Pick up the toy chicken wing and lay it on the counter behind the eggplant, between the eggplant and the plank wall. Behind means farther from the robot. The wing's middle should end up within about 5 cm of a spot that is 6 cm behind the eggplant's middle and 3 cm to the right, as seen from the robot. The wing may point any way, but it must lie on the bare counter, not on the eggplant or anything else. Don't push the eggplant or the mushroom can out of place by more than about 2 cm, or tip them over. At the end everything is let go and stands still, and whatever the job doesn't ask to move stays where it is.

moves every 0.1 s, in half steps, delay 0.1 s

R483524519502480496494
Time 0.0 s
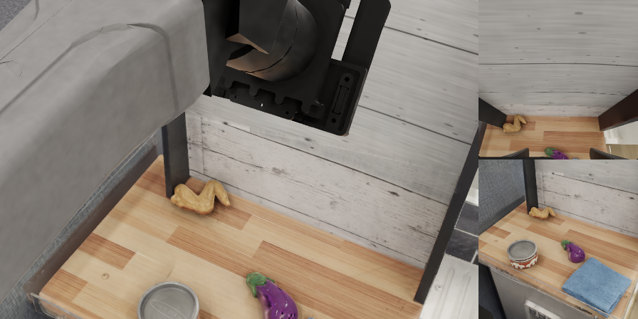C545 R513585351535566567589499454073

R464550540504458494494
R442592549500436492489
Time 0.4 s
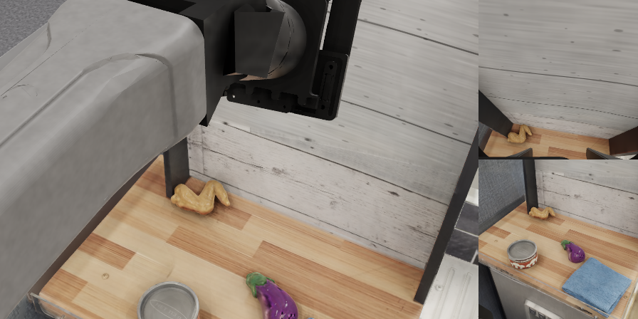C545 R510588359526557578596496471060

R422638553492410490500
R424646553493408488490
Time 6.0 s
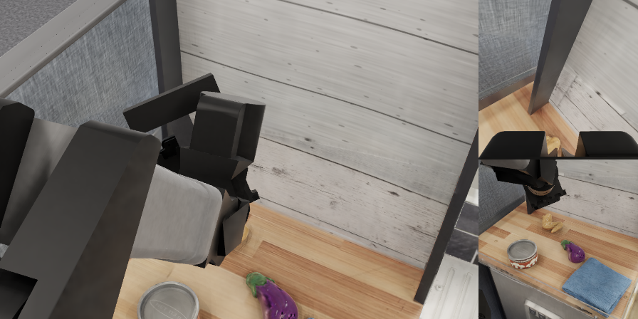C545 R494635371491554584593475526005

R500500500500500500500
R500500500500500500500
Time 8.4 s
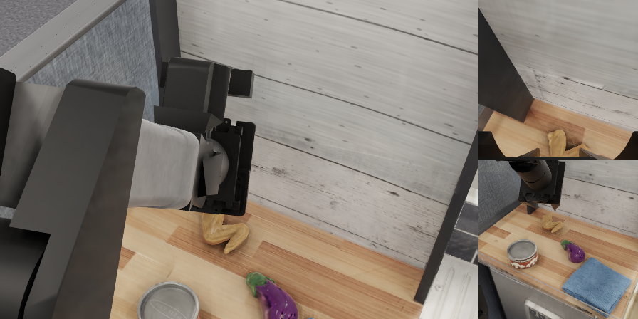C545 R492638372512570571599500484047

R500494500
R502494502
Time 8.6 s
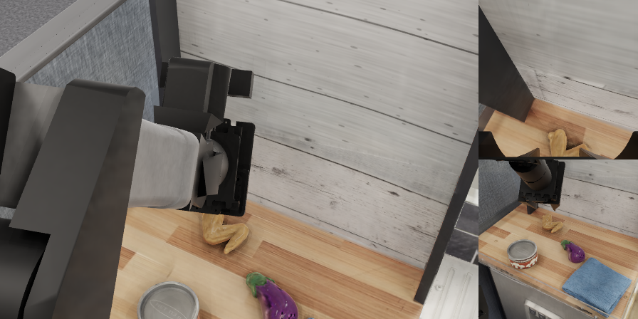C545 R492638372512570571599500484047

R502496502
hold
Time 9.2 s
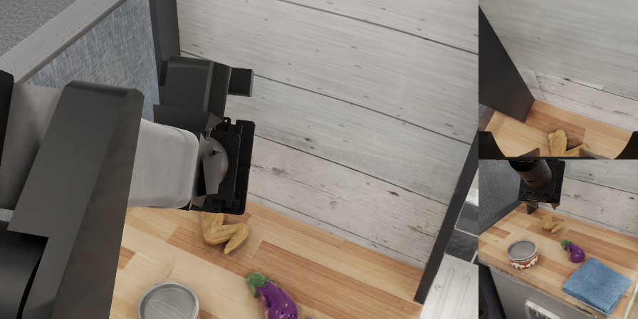C545 R492638372512569571599500484047

R504534510
R500554500490502500500
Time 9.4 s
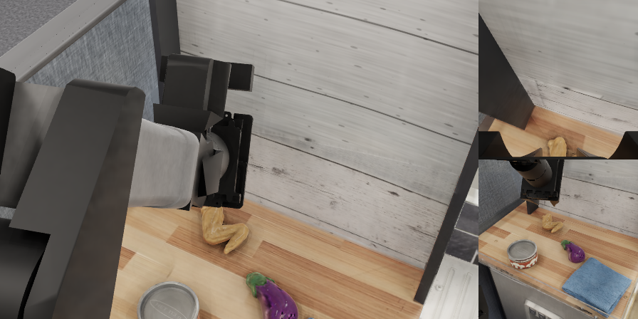C545 R493637374512567574599500484041

R500558500490504502500
R500558502490504500500
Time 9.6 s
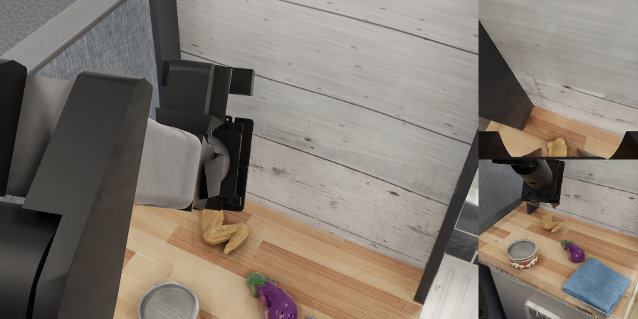C545 R493640375512567573599500484041

R498552498490504502500
R500546498492504500500
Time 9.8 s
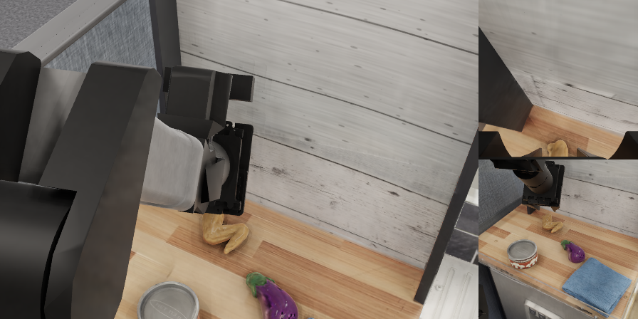C545 R492642375512568572599500484041

R502540500494504500500
R502542498492504500500
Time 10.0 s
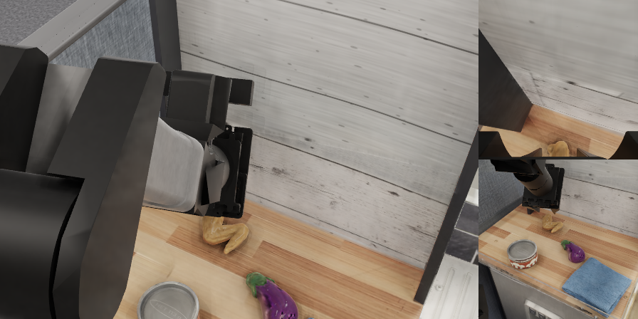C545 R492644376512568572599500484041

R500544494492504500500
R500540496492504500500
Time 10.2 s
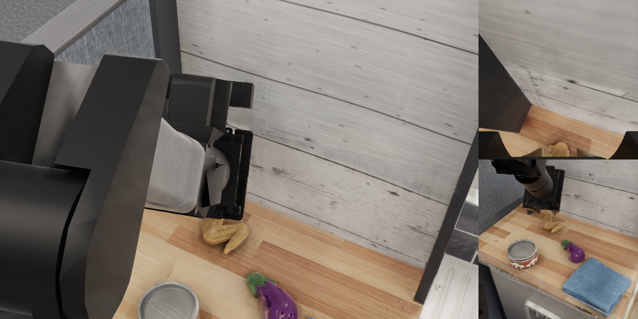C545 R493645376512569572599500484041

R500538496492504500500
R500536494492504500465
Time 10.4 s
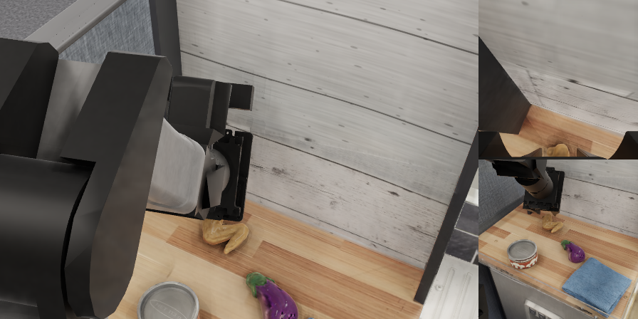C545 R492646376512569571599500483041

R502528494494504500465
R502524496496504500478
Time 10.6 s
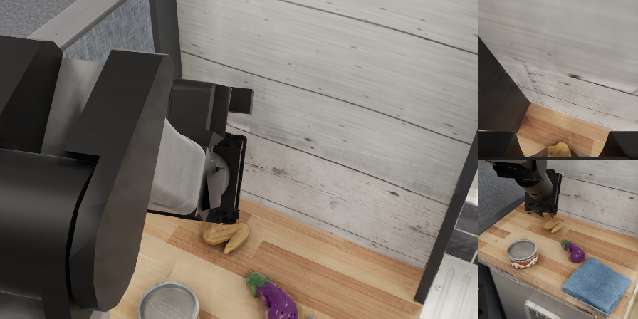C545 R492647376512569571599500483023

R502526494494502500490
R500526492494502500490
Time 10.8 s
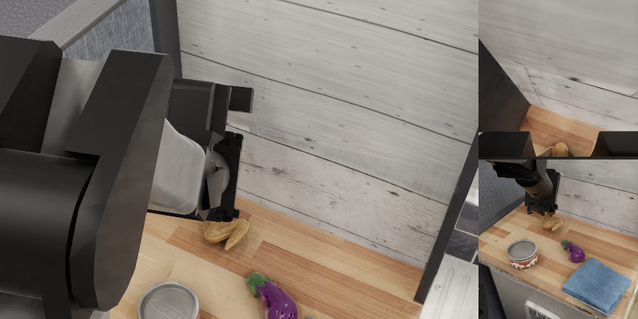C545 R493647377512569572599500483016

R501528488492502500491
R501528486492502500490
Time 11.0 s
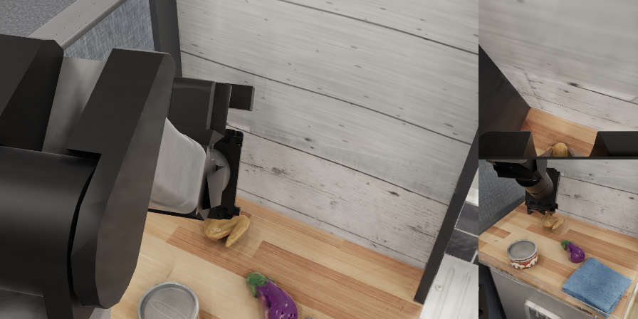C545 R493647378513568572599500483016

R499528484492502500490
R499526482490502502490
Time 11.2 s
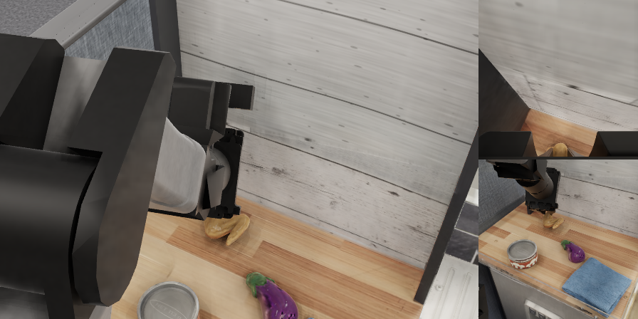C545 R493647378513568573598500482015

R499526482490500502490
R499526482490500502490
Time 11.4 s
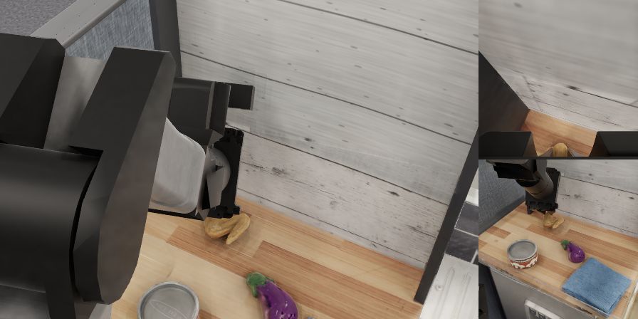C545 R493647378513567573598500482015

R497526480490500502490
R497526480490500502490
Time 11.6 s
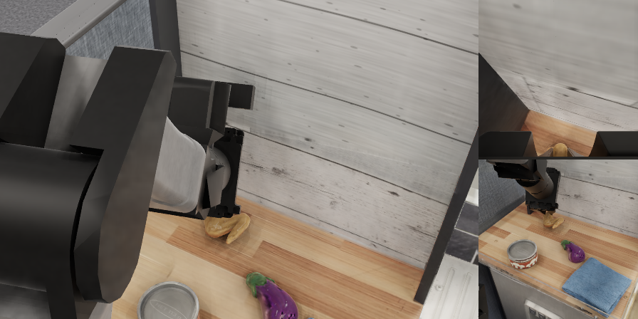C545 R493647379513567573598500482015

R497524480490500502490
R497524480490500502490
R497524480490500502490
R497524480490500502490
R499524480490500502490
R497524480490500502490
R499510484494500500514
R499496488498500500505
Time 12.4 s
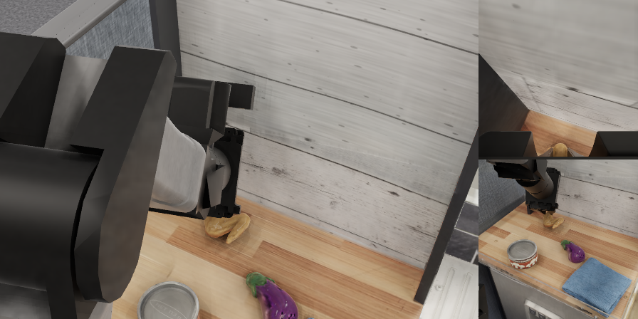C545 R493647379513567573598500482016

R500462496508500496506
R501418512522498495500
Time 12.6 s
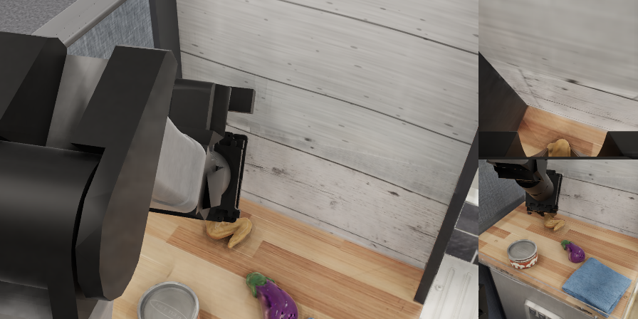C545 R493648377514569571598500481025

R501418514524498495512
R499428512520498497512
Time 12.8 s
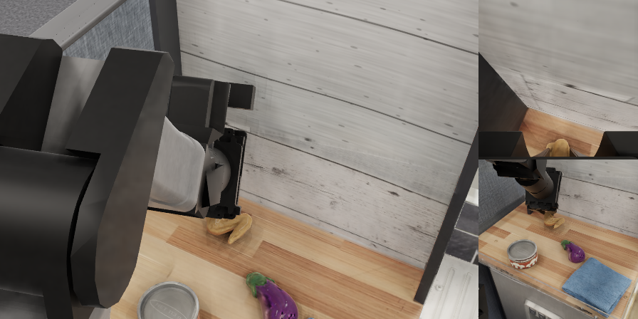C545 R493645378514567573598499481025

R498474504510498498521
R498502498502498500513
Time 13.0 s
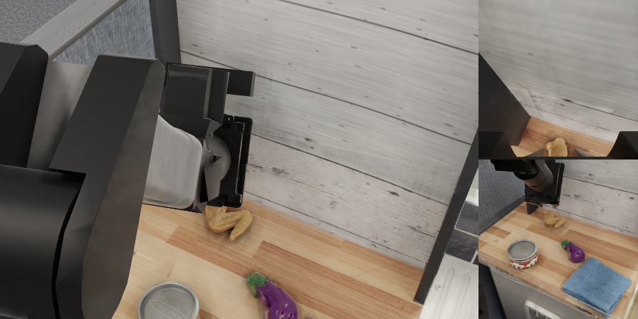C545 R494641379515564575598499481039

R498502498502498500508
R496504494
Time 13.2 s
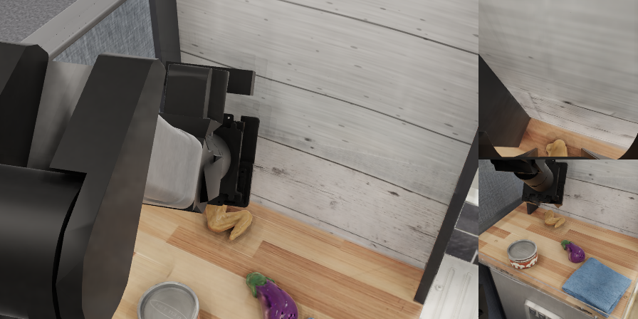C545 R494642380515564575598499481051

R496496496
R498492496
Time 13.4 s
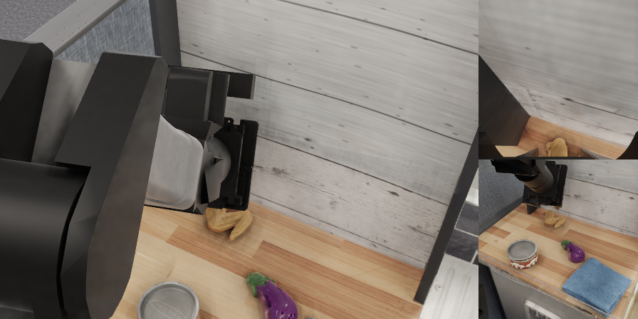C545 R494643379515565575598499481050

R496492496
R496494496
R498492496
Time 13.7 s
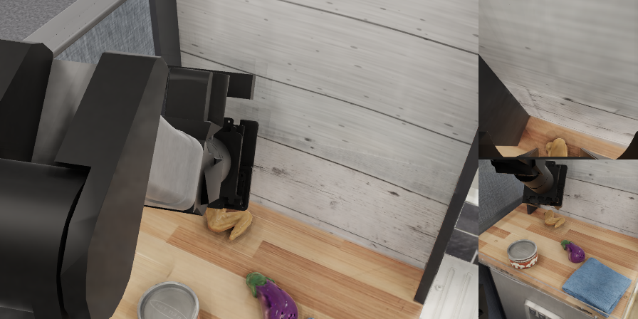C545 R494643379515564575598499481050

R498490498
R498486502
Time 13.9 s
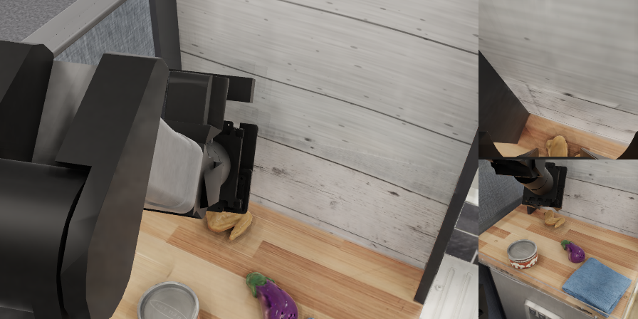C545 R493643379515565575598499481050

R500486504
R500486504
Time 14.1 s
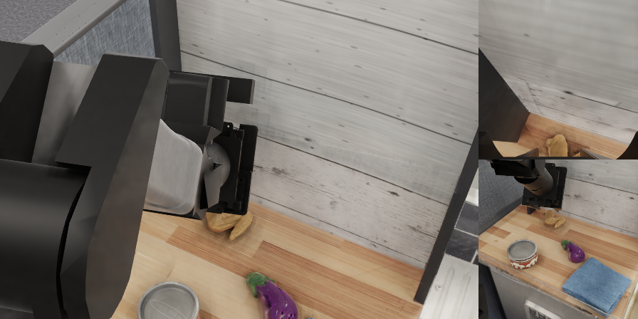C545 R493643378515565575598499481050

R500490502
R500494502
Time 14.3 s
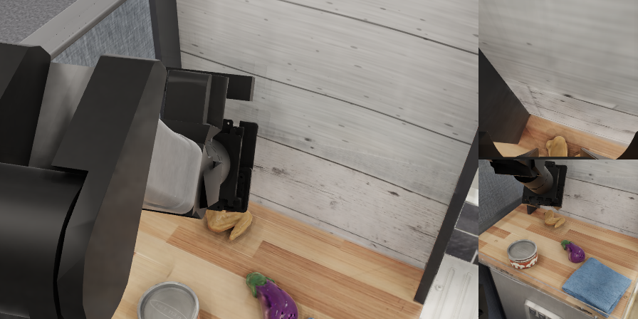C545 R493642379515564575598499481050

hold
hold
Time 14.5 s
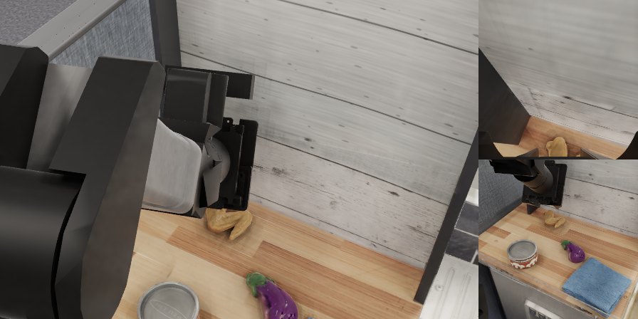C545 R493642379515564576598499481050

hold
R500514504500496500500
R500526506502492500500
R500534504500490500500
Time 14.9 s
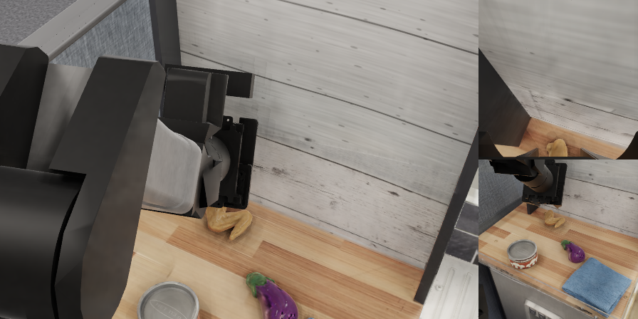C545 R493641380515561578598499482050

R496550498496490500500
R500554496494492500500
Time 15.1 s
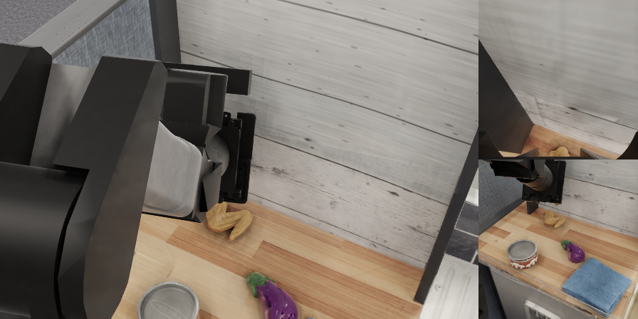C545 R493641382513559580599500485050

R502550496494494500500
R504542494494496500500
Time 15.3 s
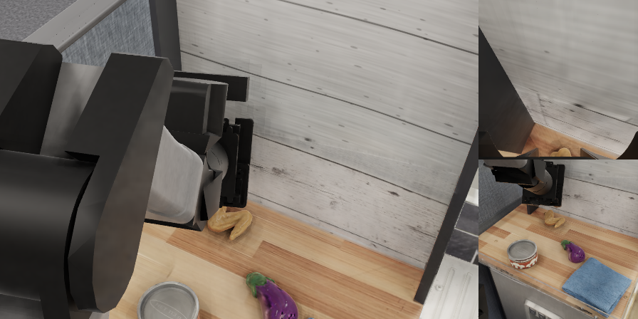C545 R492643382511558581599499487050

R504542492492498502500
R504544490492498502500
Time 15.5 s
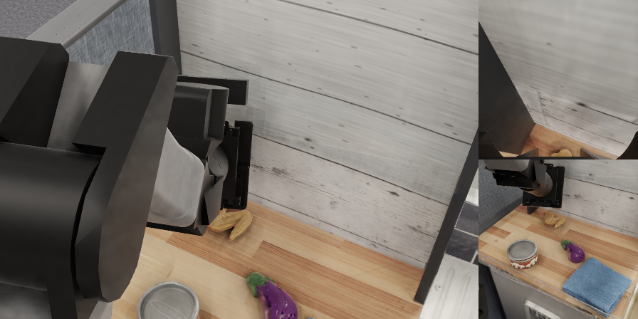C545 R492644383510558581599499488050

R504542490490498502500
R505540488490500502500
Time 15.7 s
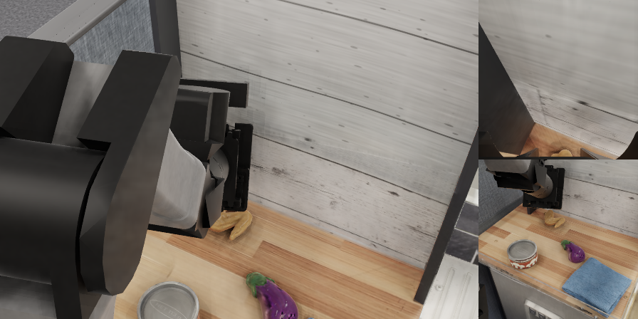C545 R492645383510558581599500488050

R504534490490500500500
R506532490492500500500
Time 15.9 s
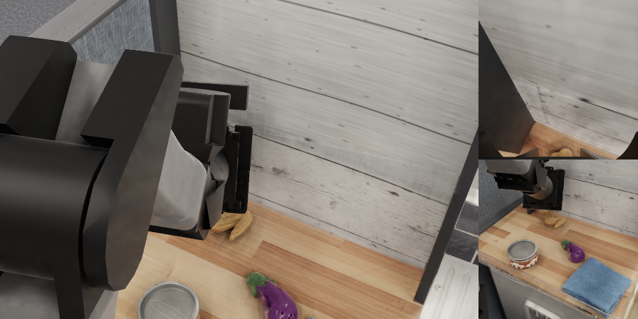C545 R492646383510558581599500488050

R506530490492500500500
R506530490492500502500
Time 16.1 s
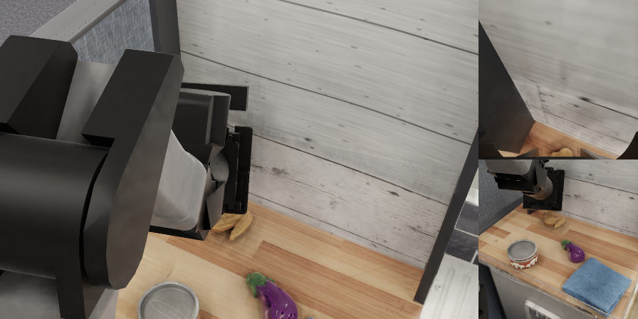C545 R492646383510558581599500489050

R506530490492500502500
R506530490492502502500
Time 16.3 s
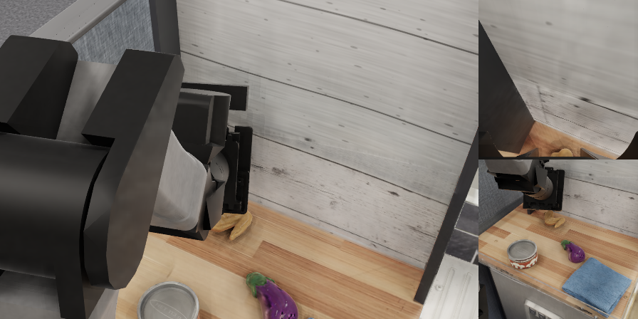C545 R492647382509558581599500489050

R504522492494500500500
R502512496
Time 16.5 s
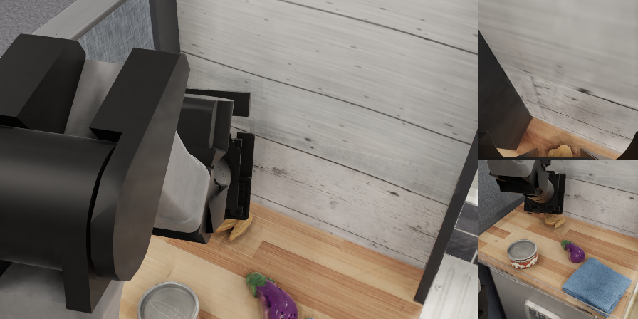C545 R493649382509560579599500488050

R502506498
hold
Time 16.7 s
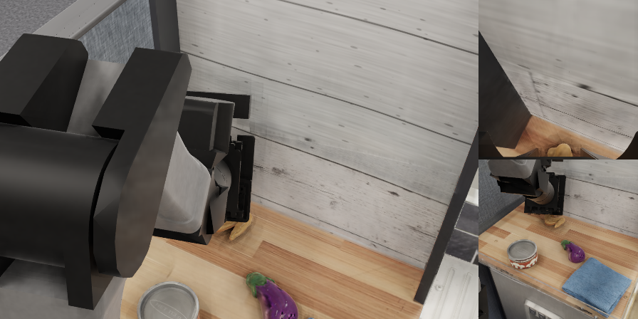C545 R493650381509561579599499489050

hold
hold
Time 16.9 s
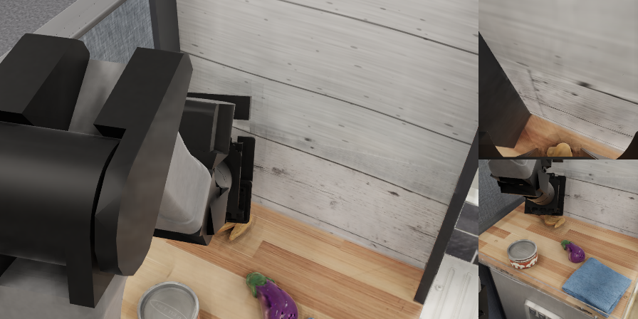C545 R493650381509561579599499489050

hold
R500500500500500500460
R500500500500500500460
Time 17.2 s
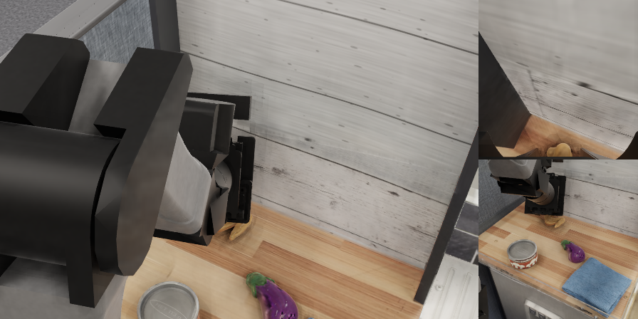C545 R493650381509561579599499489042

R500500500500500500472
R500500500500500500482
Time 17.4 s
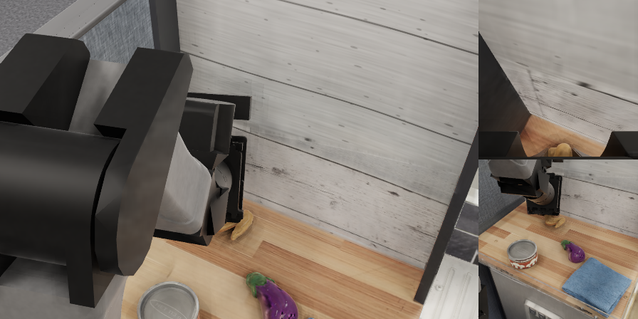C545 R493650381509561579599499489026

R500500500500500500482
R500500500500500500482
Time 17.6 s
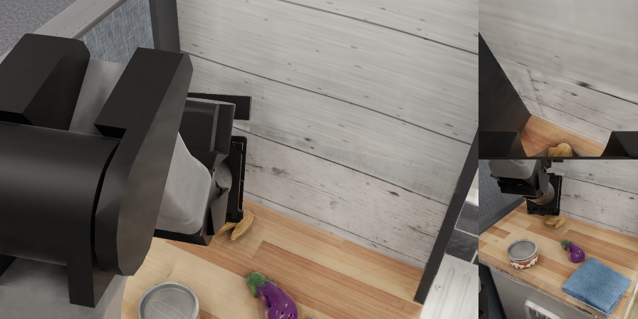C545 R493650381509561579599499489026

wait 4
R502466504508502498490
R504430508516502497490
R521416485514510497490
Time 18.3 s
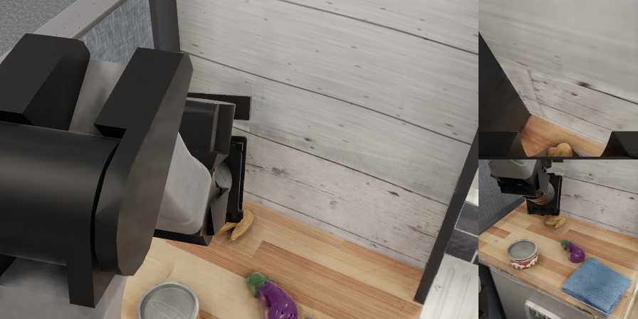C545 R493650381509561579599499489026

R540404466512518499490
R565424443506526500490
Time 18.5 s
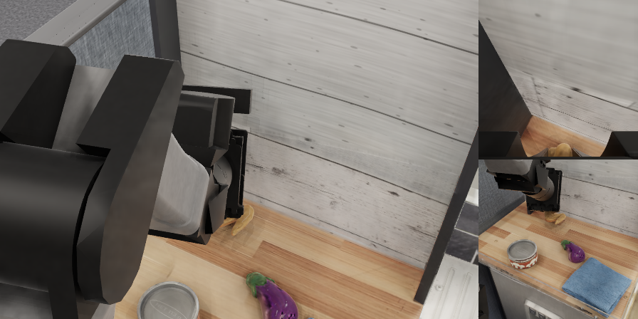C545 R494644379511559580599499487026

R577446431502530502490
R585472428500532502490
